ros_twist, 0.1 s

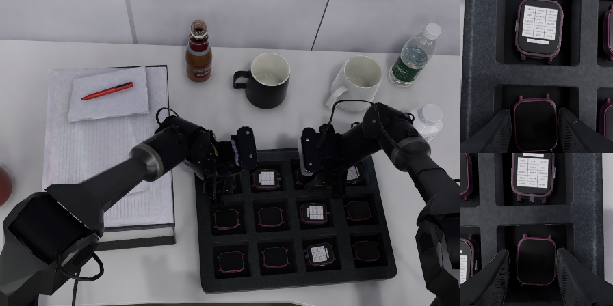R 348 -184 42, -3 39 -92, 100 7 -1, 41. L 336 -17 32, 6 -33 -94, -99 -14 -1, 41. Camera -14 21 933, 41 -5 -91, 1 -100 6

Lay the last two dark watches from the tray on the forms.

right_twist: {linear: {x: 0.000, y: 0.000, z: 0.000}, angular: {x: 0.00, y: 0.00, z: 0.00}}
right_gripper: {position: 0.041}
left_twist: {linear: {x: 0.000, y: 0.000, z: 0.000}, angular: {x: 0.00, y: 0.00, z: 0.00}}
left_gripper: {position: 0.041}
